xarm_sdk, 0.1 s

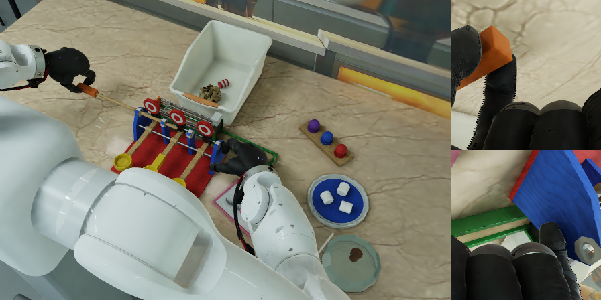R 394 -120 61, -9 85 -52, -98 2 20, 52, tips -39 -111 199, -30 -176 194, -18 -125 116, -7 -127 104, 11 -118 94. L 431 320 87, -1 -30 -95, 100 -4 0, 15, tips -5 143 202, -5 159 188, -20 130 109, -8 128 98, 9 125 91. Camera -151 -400 964, 52 26 -81, 44 -90 0
right.set_servo_cartesian([393.9, -120.3, 60.6, 159.3, 56.4, -108.6])
right.set_gripper_position(485)
right.move_thumb(-38.6, -111.1, 198.8)
right.move_index(-29.5, -176.0, 193.5)
right.move_middle(-18.0, -125.3, 116.2)
right.move_ring(-6.6, -126.5, 104.3)
right.move_little(11.1, -117.7, 93.6)
left.set_servo_cartesian([430.7, 320.3, 86.9, -179.9, 17.5, 87.7])
left.set_gripper_position(134)
left.move_thumb(-5.2, 142.8, 201.6)
left.move_index(-5.4, 159.1, 187.6)
left.move_middle(-19.9, 129.6, 108.7)
left.move_ring(-7.7, 128.1, 98.2)
left.move_little(8.5, 125.2, 91.3)

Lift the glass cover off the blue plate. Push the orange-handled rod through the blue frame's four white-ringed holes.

right.set_servo_cartesian([393.8, -120.3, 60.5, 159.5, 56.4, -108.4])
right.set_gripper_position(513)
right.move_thumb(-38.3, -111.3, 198.7)
right.move_index(-29.3, -175.7, 193.5)
right.move_ring(-6.7, -126.6, 104.3)
left.set_servo_cartesian([430.9, 314.5, 87.2, -179.9, 17.5, 87.8])
left.set_gripper_position(0)
left.move_thumb(-5.5, 142.7, 201.7)
left.move_index(-5.6, 159.4, 187.7)
